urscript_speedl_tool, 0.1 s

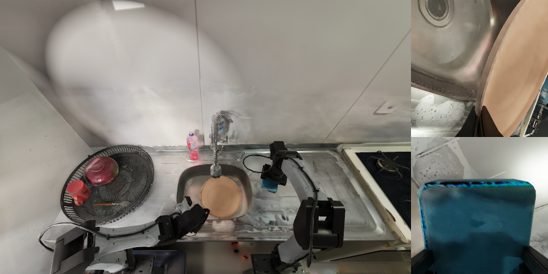R 297 768 388, 7 99 15, 93 -1 -37, 63. L -21 791 248, 54 64 54, 45 -77 46, 3. Camera 1013, -3 75 66, 100 3 0

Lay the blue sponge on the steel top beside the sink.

speedl(in_tool([-0.005, 0.001, 0.069, 0.06, -0.02, -0.14]), a=5) # right
rq_move(102) # right
speedl(in_tool([0.132, -0.009, -0.059, 0.13, -0.01, -0.10]), a=5) # left
rq_move(255) # left
